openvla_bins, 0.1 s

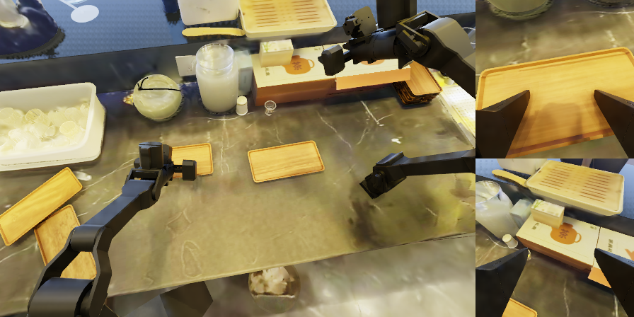R 267 -294 633, -38 -31 87, 86 -48 20, 86. L -219 15 772, 3 -27 96, 100 4 -2, 85. Camera 732, 0 -42 -91

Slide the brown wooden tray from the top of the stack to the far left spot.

128 128 128 128 128 128 254 132 129 127 128 127 127 255
